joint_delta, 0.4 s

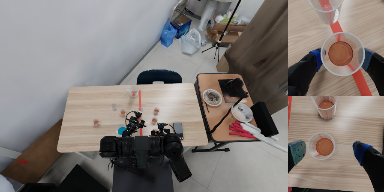R joints -33 20 -15 112 12 -16 -32, 201 -140 101, 65 6 -76, 9 -100 0, 70. L joints -5 -5 32 74 -7 6 35, 308 10 50, 58 -26 -77, -40 -91 0, 50. Camera -171 5 1276, 50 -3 -87, -3 -100 2

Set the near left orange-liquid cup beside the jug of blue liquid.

L473500546453469527470497
